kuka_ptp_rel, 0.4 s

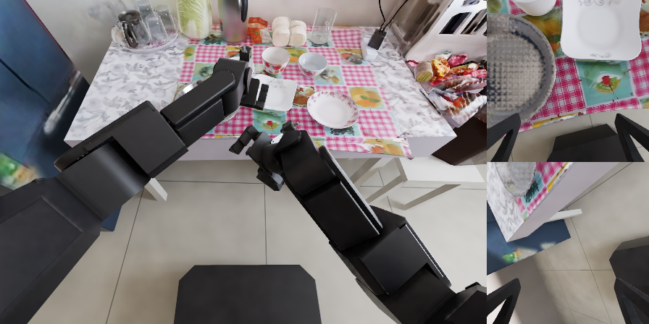R joints -16 6 39 -111 -64 -74 51, 480 12 136, 33 55 -77, -39 -66 -64, 99. L joints 47 -7 -56 68 39 31 -65, 688 25 136, 46 -12 -88, -25 -97 0, 100. Torso joints 40. Base. Camera 218 25 591, 50 -1 -87, 0 -100 1

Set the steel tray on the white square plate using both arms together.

L: GRIP(99.3)
SET_base({forward 20.0, left 1.9, turn_left 0.00})
